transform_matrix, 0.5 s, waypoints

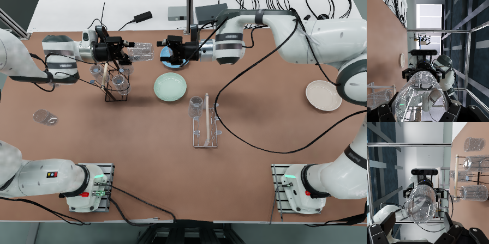R 510 148 344, 1 100 0, -1 0 -100, 88. L 513 242 344, -1 -100 1, 1 1 100, 79. Camera -10 29 936, 32 2 -95, 0 -100 -2
right matrix: 1.000 -0.005 0.008 0.510 -0.008 -0.004 1.000 0.148 -0.005 -1.000 -0.004 0.344; gripper: 0.088
left matrix: 1.000 0.008 -0.014 0.513 -0.014 0.007 -1.000 0.242 -0.008 1.000 0.007 0.344; gripper: 0.079

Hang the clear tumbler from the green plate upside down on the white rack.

right matrix: 1.000 -0.007 0.007 0.511 -0.007 -0.003 1.000 0.192 -0.007 -1.000 -0.004 0.344; gripper: 0.089
left matrix: 1.000 0.007 -0.014 0.513 -0.014 0.005 -1.000 0.242 -0.007 1.000 0.005 0.344; gripper: 0.040
